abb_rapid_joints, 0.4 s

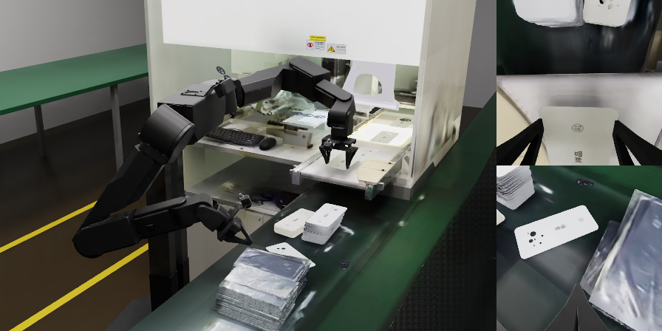R joints 31 17 4 -141 -15 5 59, 338 -165 81, 69 29 -67, 38 -92 -1, 0. L joints 98 -56 -109 93 68 -64 -61, 506 304 174, 0 0 -100, -98 22 0, 71. Torso joints 100. Base. Camera 803 -1573 852, -29 89 -34, 95 31 0
T_ROB_R: MoveAbsJ [31.3,17.4,4.4,-140.9,-15.0,5.3,58.8], vmax, fine, tool0;
T_ROB_R: g_MoveTo 0.0;
T_ROB_L: MoveAbsJ [98.3,-56.4,-108.7,93.1,68.1,-64.4,-61.5], vmax, fine, tool0;
T_ROB_L: g_MoveTo 70.8;
Set_torso [100.0];
Set_base [0.0,0.0,0.0];

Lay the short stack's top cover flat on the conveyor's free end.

T_ROB_L: MoveAbsJ [98.1,-56.6,-108.6,93.1,67.8,-64.4,-61.5], vmax, fine, tool0;
T_ROB_L: g_MoveTo 65.9;
